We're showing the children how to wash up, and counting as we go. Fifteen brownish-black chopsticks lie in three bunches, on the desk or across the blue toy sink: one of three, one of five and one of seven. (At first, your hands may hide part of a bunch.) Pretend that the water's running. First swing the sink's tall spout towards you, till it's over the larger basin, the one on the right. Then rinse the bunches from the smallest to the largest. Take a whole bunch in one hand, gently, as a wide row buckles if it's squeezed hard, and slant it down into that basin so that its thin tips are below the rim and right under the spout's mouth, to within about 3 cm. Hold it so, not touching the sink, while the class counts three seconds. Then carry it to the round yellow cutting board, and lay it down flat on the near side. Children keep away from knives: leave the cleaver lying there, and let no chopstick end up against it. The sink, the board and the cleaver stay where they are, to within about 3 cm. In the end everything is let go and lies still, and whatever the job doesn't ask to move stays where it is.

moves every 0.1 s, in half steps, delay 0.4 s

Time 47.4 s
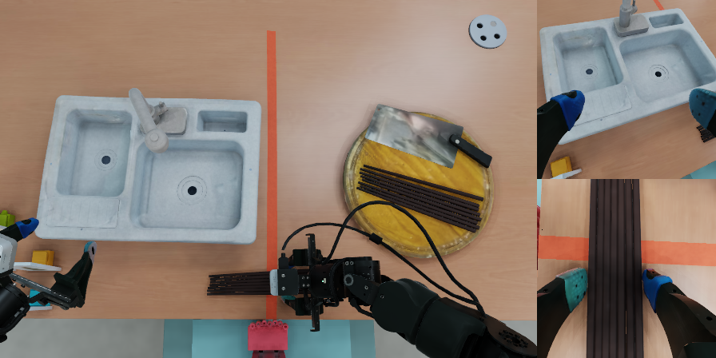C577 R504717252441581500498499600046e570642225 L425660270535550579593490465092e418614181

R491452504506502505500
R491460504505500506500
R492476503
R495486504
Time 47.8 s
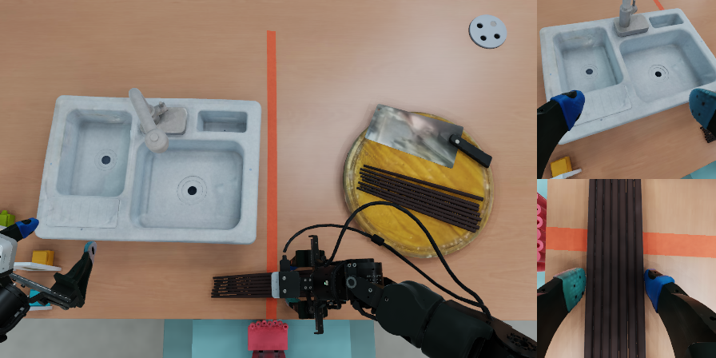C577 R507713251445583500498499600048e572641224 L425660270535550579593490465092e418614181

R495492504
R495492504
R495492504
R495492504
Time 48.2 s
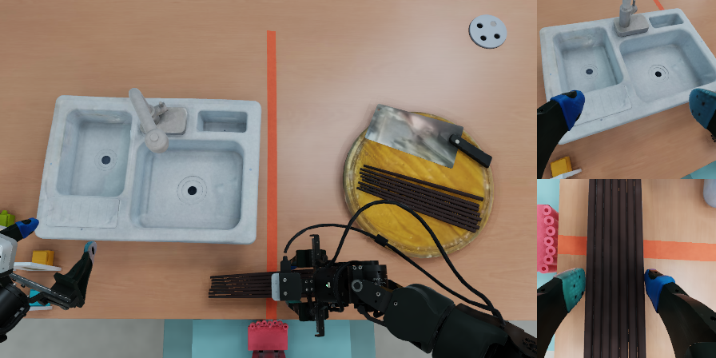C577 R506709251444583501498497600049e574639223 L425660270535550579593490465092e418614181

R495494504
R497496502
hold
hold
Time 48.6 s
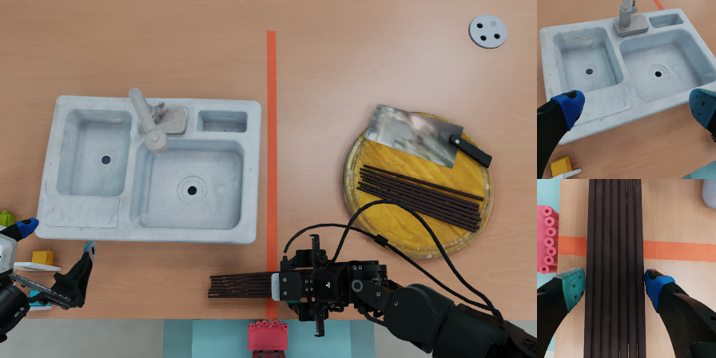C577 R506709251443582502498497600049e574639223 L425660270535550579593490465092e418614181

hold
R493478508502500499500
R487456517502502499500
R478430534504502499500
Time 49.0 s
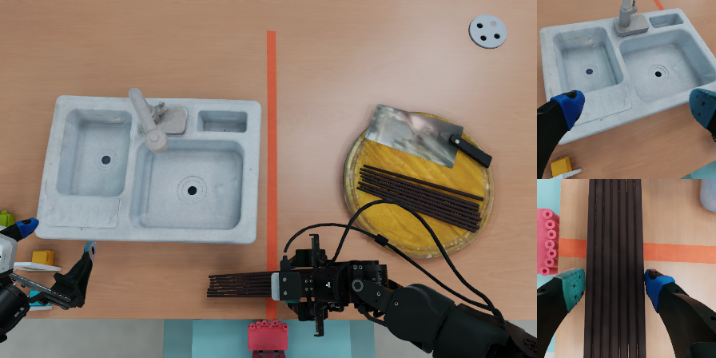C577 R505708251443582502498497600049e574639224 L425660270535550579593490465092e418614181

R475416548505502496500
R471416566505504494500
R470424578506506491500e477492566
R468440592505508486500e460492581
R471456603503510480500
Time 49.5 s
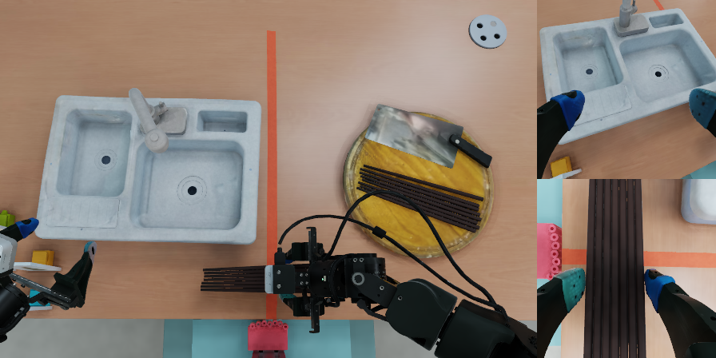C577 R503699254444583502500498600049e574638226 L425660270535550579593490465092e418614181

R472480607503512473500
R474494610502512469500
R476504599500512466500
R478512585499510464500
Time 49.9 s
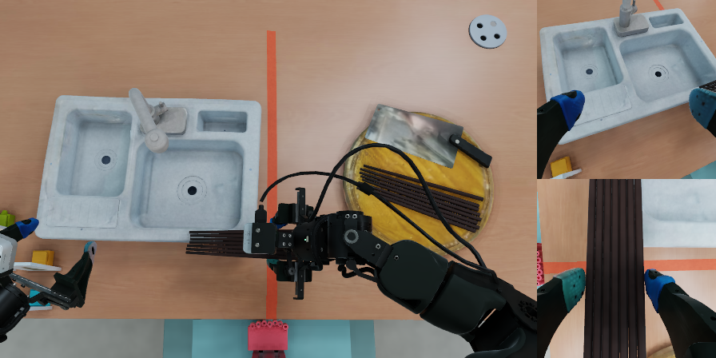C577 R497685272454588506506497600049e567636240 L425660270535550579593490465092e418614181

R483514562499506471500
R490510544500504480500
R500508524501502487500e473480517
R504504509501502494500e493486510
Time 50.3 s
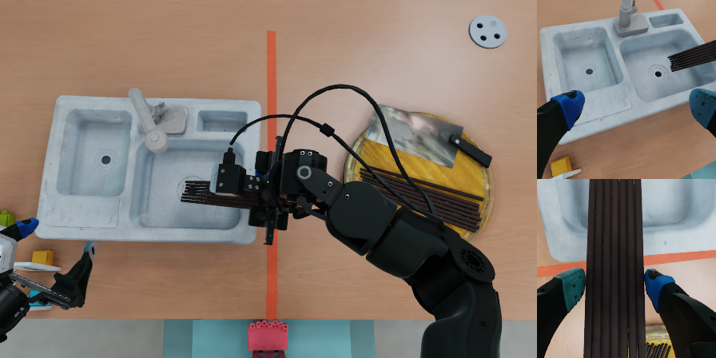C577 R493685290472596509513495599049e553634252 L425660270535550579593490465092e418614181

hold
hold
hold
hold
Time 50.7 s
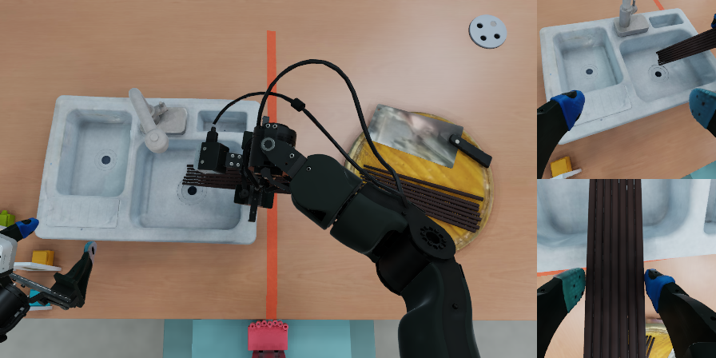C577 R491687297483598509514494599049e542630258 L425660270535550579593490465092e418614181

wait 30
R522494494502502506500
R545488487507504512500
R582484477508506521500
R600484467509506526500
R617490464512510526500
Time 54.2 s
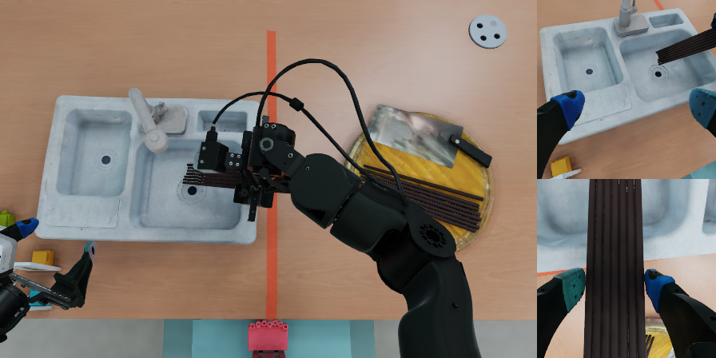C577 R491686297483598510514493599049e544630257 L425660270535550579593490465092e418614181

R618498461512508526500
R620518457511508522500
R621532459513512518500
R619548456508510511500
